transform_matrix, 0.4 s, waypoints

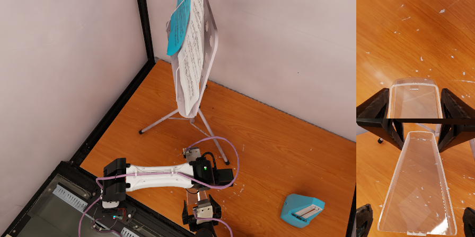R 165 -1 129, 70 61 -37, 66 -75 1, 88. L 241 64 150, 27 25 -93, 64 -76 -2, 50. Camera 14 -5 1056, 40 22 -89, 49 -87 0
right matrix: 0.269 0.659 0.703 0.165 0.251 -0.752 0.609 -0.001 0.930 0.012 -0.367 0.129; gripper: 0.088
left matrix: 0.714 0.645 0.274 0.241 0.593 -0.764 0.252 0.064 0.372 -0.018 -0.928 0.150; gripper: 0.050

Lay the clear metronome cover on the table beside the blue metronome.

right matrix: 0.268 0.654 0.707 0.189 0.245 -0.756 0.607 0.019 0.932 0.010 -0.363 0.121
left matrix: 0.715 0.645 0.272 0.241 0.594 -0.764 0.251 0.063 0.369 -0.018 -0.929 0.150; gripper: 0.007
